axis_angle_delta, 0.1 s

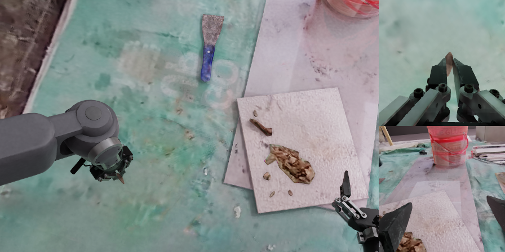R 417 -216 193, 95 14 -26, 15 -99 0, 88. L 298 294 58, 0 0 -100, 81 -59 0, 9. Camera 93 59 1028, 36 11 -93, 30 -96 0

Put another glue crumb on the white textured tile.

left position: 2.7 -2.5 1.2; rotation: -0.28 -0.88 -0.38 1.2; gripper: 0.0
